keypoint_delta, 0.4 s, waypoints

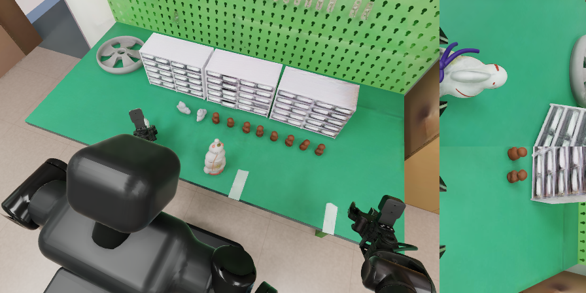R 477 846 245, 28 64 71, 93 0 -36, 53. L -341 961 643, -28 62 73, 94 0 35, 56. Camera 1040, 0 87 50, 100 0 0

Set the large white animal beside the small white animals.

R500500500496500502504500498 L494488644535501485608502540
